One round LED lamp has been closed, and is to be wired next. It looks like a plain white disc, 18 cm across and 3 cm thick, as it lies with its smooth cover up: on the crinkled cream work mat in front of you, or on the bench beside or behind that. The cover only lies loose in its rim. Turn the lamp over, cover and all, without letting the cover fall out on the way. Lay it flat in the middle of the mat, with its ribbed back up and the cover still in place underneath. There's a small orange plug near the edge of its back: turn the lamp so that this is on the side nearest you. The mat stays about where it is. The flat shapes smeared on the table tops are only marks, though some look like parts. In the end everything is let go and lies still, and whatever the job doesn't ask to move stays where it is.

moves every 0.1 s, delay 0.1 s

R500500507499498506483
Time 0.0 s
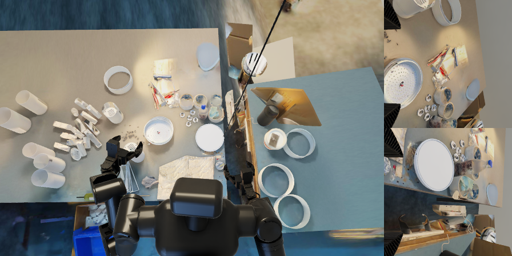C573 R559824304485558580598499519105e583754177 L423791327522558579596499474105e426779206

R501501514497496512483
R507501520496496512468e524516522
R507500521495497512475e527516526
R507501523494495513468
R506502525493495515478
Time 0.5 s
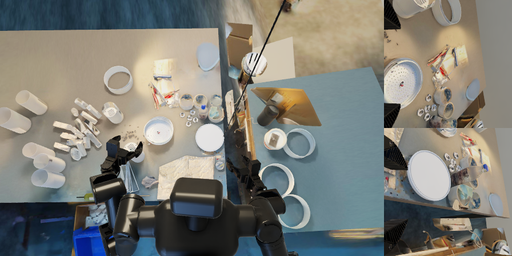C573 R558825313461559570592531525063e592762191 L423791327522558579596499474105e426779206

R509503531490495516475
R509503534486494518484
R511502540484494517490
R511502543483494515500
R510502544481494514500
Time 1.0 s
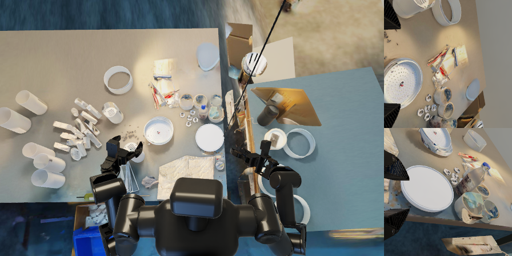C573 R560828327437561548576562521042e601771220 L423791327522558579596499474105e426779206

R508504544479493513500
R506508539478493510500
R504512533476494508500e510465597
R498526520481495505500e499469576
R497541509486496500500
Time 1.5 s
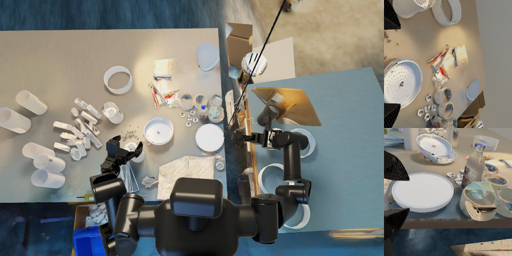C573 R561834343422560517561579502042e605765263 L423791327522558579596499474105e426779206

R491543499489497500500
R489536499493498500500
R495520500496499500500
R498506499
hold
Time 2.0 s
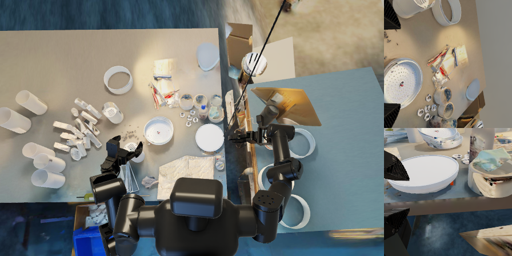C573 R557849343421561507561579495042e597761280 L423791327522558579596499474105e426779206

hold
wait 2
R492505501500500499500
R483508503
R475507504500500500500
R478506503
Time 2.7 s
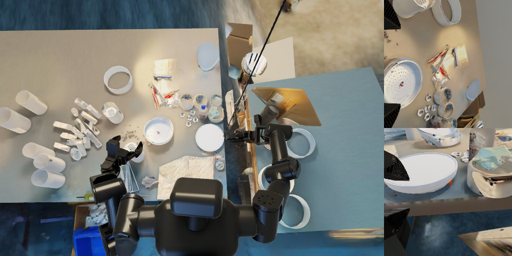C573 R551852344423563507563578495042e594762281 L423791327522558579596499474105e426779206

R484503502
R486502501
R487502502
R487501501
R490501501
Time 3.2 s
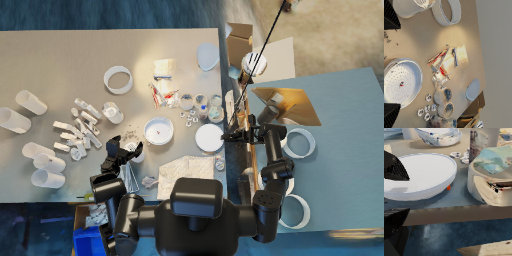C573 R546853344422563507563578494042e591763281 L423791327522558579596499474105e426779206

R494500500
R493500501
R492500501
R490500501500500501500
R492499501
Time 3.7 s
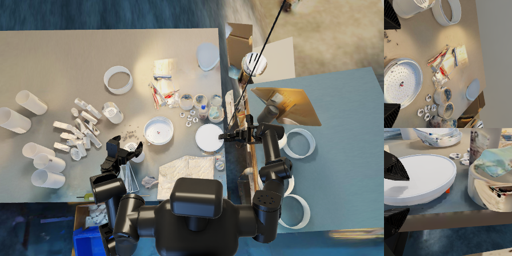C573 R543853344422563507562578494042e590764281 L423791327522558579596499474105e426779206

R495499500
R497499500
R498499500
R498499500
R498499500
R498499500
R498499500
R498499500
R498499500
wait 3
R499499501501500501460
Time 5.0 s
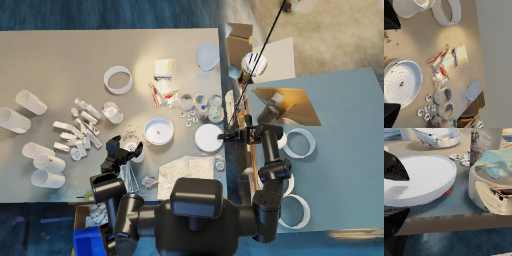C573 R542853344422562507562578494042e589765281 L423791327522558579596499474105e426779206

R499499501501500501460
R500500500500500500468
R503503499500500499472
R503503499500500499473
R503503499500500499473
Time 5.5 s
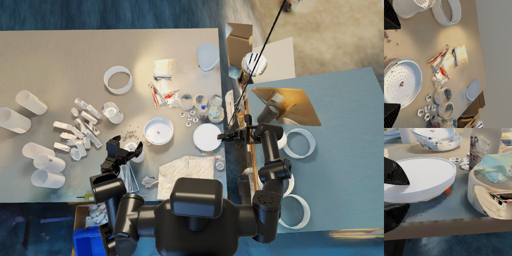C573 R541852345421561508560579495028e589765280 L423791327522558579596499474105e426779206

R500486499499500497490
R498470499499500495490
R491457503500500493490
R484453505500500490476
R475453507501500487477
R475458504499500481479
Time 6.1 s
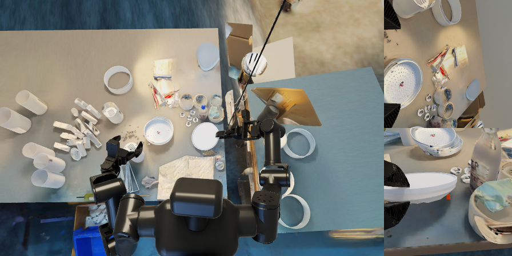C573 R536837345431572506571570493022e589768276 L423791327522558579596499474105e426779206

R471458503498500478479e480509500
R468457503498500474479e483506502
R467459500496500471490e484501507
R464463494494498470490e482497514
R460468490493497471490e489486524
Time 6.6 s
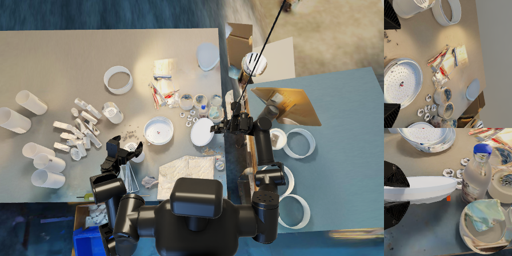C573 R526826349456589507589545490021e584767279 L423791327522558579596499474105e426779206

R461474491495497474490e499471535
R467484498499496479490
R479493504499498479490
R475494505499498480490
R475494506500498481490
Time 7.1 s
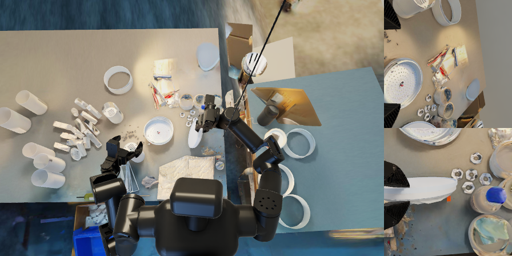C573 R508817346493600499599507490021e579754295 L423791327522558579596499474105e426779206

R487496506501499487490
R497500506502500494524
R501505504501501498524e499486507
R498512502500501500521e499486507
R503516503501500498508
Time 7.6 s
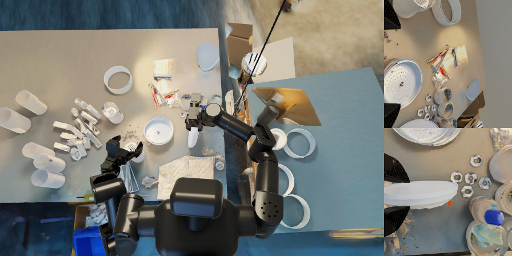C573 R502817348502600500600498491043e571742303 L423791327522558579596499474105e426779206

R504516500
R500518495
R500500500500500500500
R500500500
R502502499
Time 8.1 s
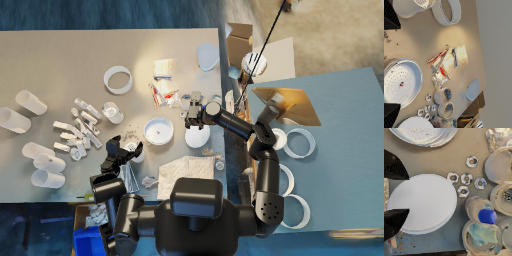C573 R503816349503600501600497491045e571740304 L423791327522558579596499474105e426779206

hold
R502500501
R502500501499500499500
R503509499
R503516500e499491504
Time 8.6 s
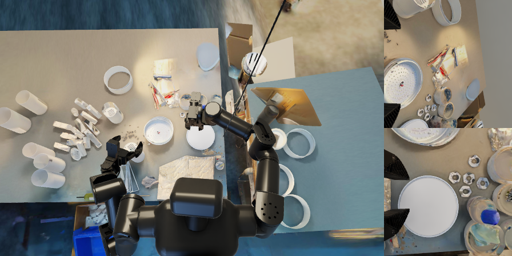C573 R502816349503600500600497491045e571740305 L423791327522558579596499474105e426779206

R504518498e500489505
R508511502
R506509502
R504509502
R504510502e498493503
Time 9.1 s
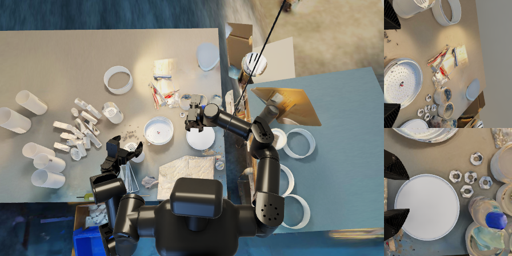C573 R503822348503600500600497491045e570738306 L423791327522558579596499474105e426779206

R503509501e497491504
R505507503
R503508502
R502507502
R503504501500501499460
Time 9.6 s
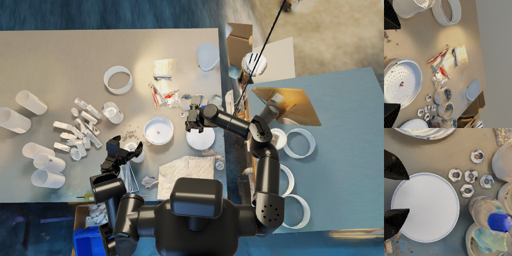C573 R503826348503600500600497491045e569736306 L423791327522558579596499474105e426779206

R503502501500501499460
R502502501500501499466
R502501501500500500485
R503501501
R503501501
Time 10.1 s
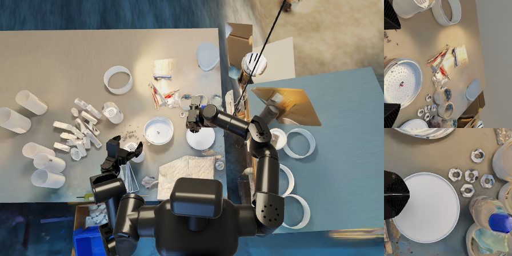C573 R503826348503600500600497491000e569737306 L423791327522558579596499474105e426779206

R502501502
R502501502
R502501501
R502501501
R502501502
R502501501
R502501501
R502501501
R502501501
R502501501
R502501501
R502501501
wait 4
R508500495507494498514 L512501499498498494482
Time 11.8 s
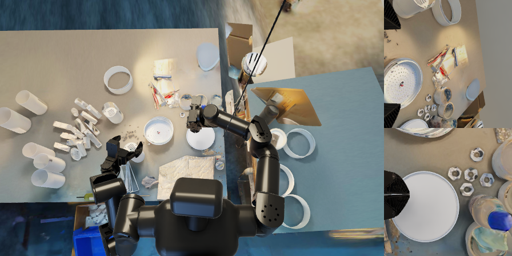C573 R504827348503600500600497491000e572737306 L423791327522558579596499474105e428780207

R516500490514487496509 L524502499496496489482
R516500484515483495516 L533502500496496486467
R515499483515483495510 L534503501495496485475
R514500483516483496516 L537508500494495484468
R515501482516483496512 L540510501496495483478
